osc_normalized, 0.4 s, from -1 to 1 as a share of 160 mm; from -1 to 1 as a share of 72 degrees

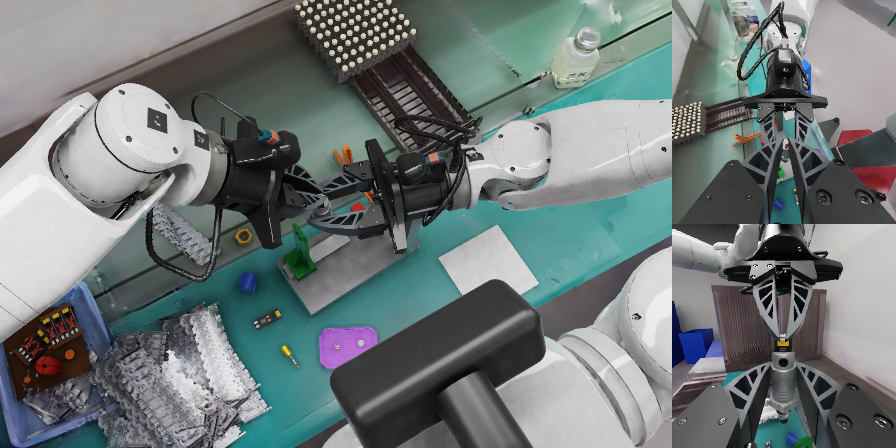R 319 -45 303, 26 96 -1, 96 -26 -1, 24. L 320 -41 353, -17 -64 -75, -97 26 0, 14. Camera 37 84 1071, 31 -17 -93, -48 -88 0

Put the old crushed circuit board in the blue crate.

[-0.005, 0.003, 0.004, 0.002, -0.001, 0.003, 1.00, -0.002, 0.003, 0.194, 0.000, 0.000, 0.000, 1.00]
